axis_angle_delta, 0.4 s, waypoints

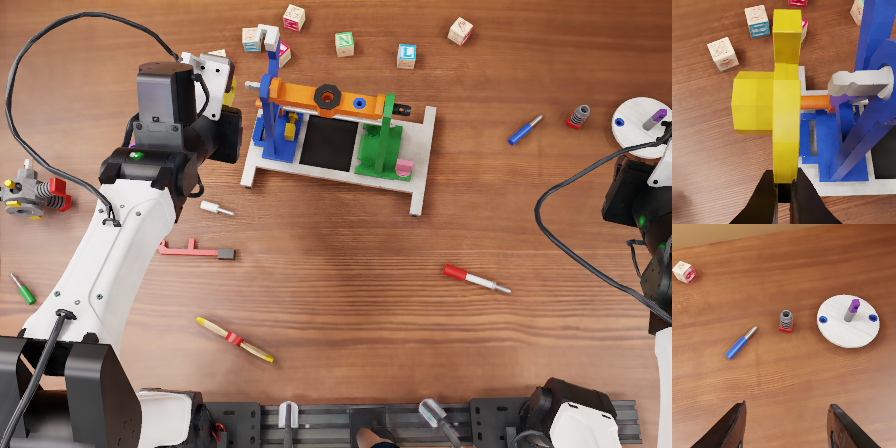R 302 -335 243, 77 -18 -61, -24 -97 -1, 40. L 424 198 170, 68 -16 -71, -23 -97 -1, 8. Camera 37 35 886, 30 0 -95, -1 -100 -1

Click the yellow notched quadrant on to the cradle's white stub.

right position: -0.4 -0.8 -0.8; rotation: -0.10 0.04 -0.99 3.4; gripper: 3.9
left position: 0.6 -1.6 0.2; rotation: -0.24 -0.17 0.96 2.5; gripper: 0.0
